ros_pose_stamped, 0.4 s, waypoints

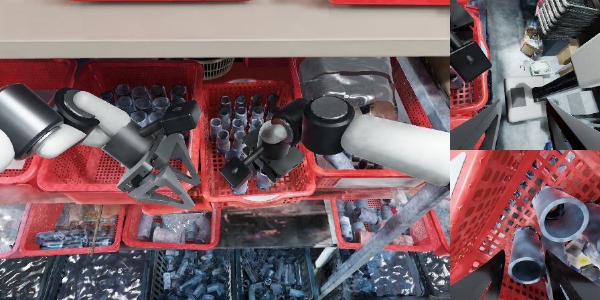R 475 -3 50, 1 1 -100, 79 61 2, 44. L 367 138 180, -33 -70 -64, -93 14 33, 49. Camera 139 92 600, 58 -2 -81, -2 -100 1
right_pose: {position: {x: 0.4750, y: -0.0033, z: 0.0502}, orientation: {x: 0.439, y: 0.898, z: 0.008, w: 0.003}}
right_gripper: {position: 0.0438}
left_pose: {position: {x: 0.3665, y: 0.1377, z: 0.1795}, orientation: {x: 0.640, y: -0.639, z: 0.146, w: 0.401}}
left_gripper: {position: 0.0490}

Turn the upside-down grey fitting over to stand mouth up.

right_pose: {position: {x: 0.4658, y: -0.0100, z: 0.0921}, orientation: {x: 0.435, y: 0.900, z: 0.012, w: 0.007}}
right_gripper: {position: 0.0449}
left_pose: {position: {x: 0.3665, y: 0.1379, z: 0.1795}, orientation: {x: 0.640, y: -0.639, z: 0.146, w: 0.401}}
left_gripper: {position: 0.0496}
